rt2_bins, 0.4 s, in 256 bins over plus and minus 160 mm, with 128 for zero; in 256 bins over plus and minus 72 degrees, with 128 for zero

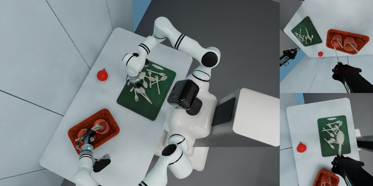R 308 -74 261, 1 0 -100, -98 20 -1, 9. L 427 268 307, 43 -55 -72, 45 82 -35, 1. Camera 138 242 1312, 11 -26 -96, -92 -39 0

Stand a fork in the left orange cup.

0 128 128 128 128 128 128 255 142 162 128 140 122 126 255
